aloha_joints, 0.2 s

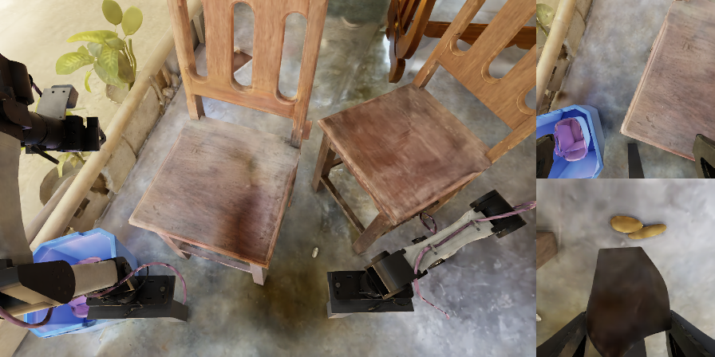R joints -65 164 50 26 0 -1, 100 -524 225, 1 -3 -100, -90 -44 0, 48. L joints 13 73 91 -80 6 10, 270 355 815, 48 1 -88, 2 -100 0, 90. Camera -134 -44 1367, 47 -1 -88, -2 -100 0
[0.227, 1.281, 1.595, -1.394, 0.101, 0.179, 1.00, -1.134, 2.861, 0.875, 0.445, 0.004, -0.019, 0.54]

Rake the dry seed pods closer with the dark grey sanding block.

[0.227, 1.281, 1.595, -1.394, 0.101, 0.179, 1.00, -1.110, 2.642, 0.698, 0.506, 0.025, -0.005, 0.06]
